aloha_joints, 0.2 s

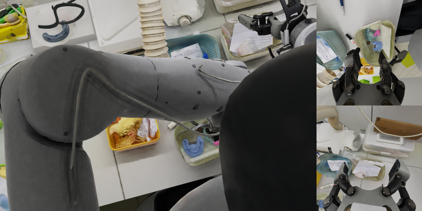R joints -89 -79 93 -125 -77 -3 63, 461 -252 192, 81 10 -58, 13 -99 1, 121. L joints -24 -99 35 -98 -11 -3 -49, 244 -60 119, -4 -1 -100, -98 18 3, 49. Camera 152 102 946, 20 -6 -98, -30 -95 0
[-0.415, -1.724, 0.617, -1.719, -0.194, -0.049, -0.854, 0.40, -1.545, -1.377, 1.627, -2.189, -1.349, -0.055, 1.097, 1.00]

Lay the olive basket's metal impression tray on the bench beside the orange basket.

[-0.406, -1.724, 0.599, -1.741, -0.155, -0.045, -0.864, 0.41, -1.545, -1.377, 1.627, -2.189, -1.349, -0.055, 1.097, 1.00]
